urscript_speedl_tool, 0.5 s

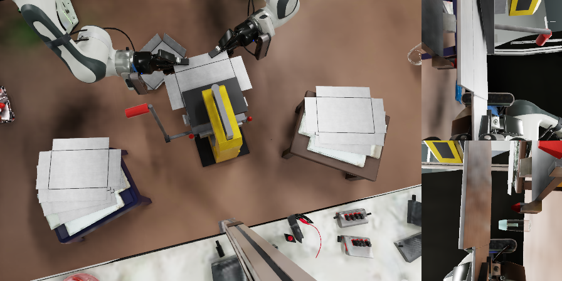R -87 856 451, 100 -3 -1, 3 100 -4, 3. L 7 857 480, -81 -3 -58, -1 -100 6, 3. Camera 1078, 0 98 21, 100 0 0

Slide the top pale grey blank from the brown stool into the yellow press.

speedl(in_tool([0.086, 0.018, 0.025, -0.01, 0.00, 0.00]), a=5) # right
rq_move(254) # right
speedl(in_tool([0.083, -0.020, 0.029, 0.00, -0.01, 0.00]), a=5) # left
rq_move(255) # left
